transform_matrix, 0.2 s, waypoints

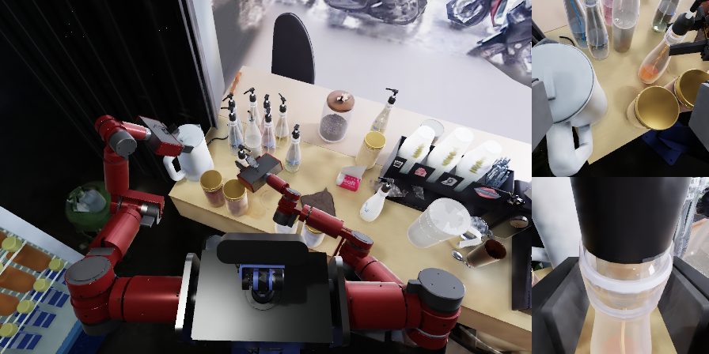R 550 98 205, 68 66 -32, 70 -71 1, 39. L 526 301 355, 40 -50 -77, -74 -67 5, 78. Camera -128 -8 1232, 51 1 -86, 3 -100 0
right matrix: 0.226 0.699 0.678 0.550 0.230 -0.715 0.661 0.098 0.947 0.007 -0.322 0.205; gripper: 0.039
left matrix: 0.539 -0.741 0.401 0.526 -0.552 -0.670 -0.496 0.301 0.637 0.046 -0.770 0.355; gripper: 0.078

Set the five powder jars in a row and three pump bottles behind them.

right matrix: 0.229 0.699 0.677 0.549 0.229 -0.715 0.661 0.099 0.946 0.004 -0.323 0.203; gripper: 0.023
left matrix: 0.538 -0.741 0.403 0.526 -0.551 -0.671 -0.496 0.300 0.638 0.045 -0.769 0.355
